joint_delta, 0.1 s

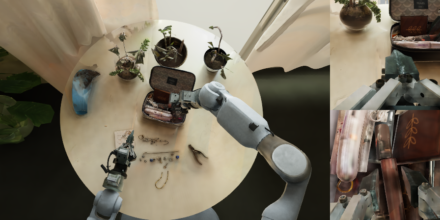R joints 28 74 -87 63 55 -16 -43, 563 84 25, 1 48 -88, 99 12 7, 31. L joints 100 -69 -30 -128 -15 10 -4, 416 225 98, 95 -12 -27, -13 -99 -1, 0. Camera 269 71 1353, 20 3 -98, 15 -99 0

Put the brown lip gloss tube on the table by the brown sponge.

R500499500500500499500495
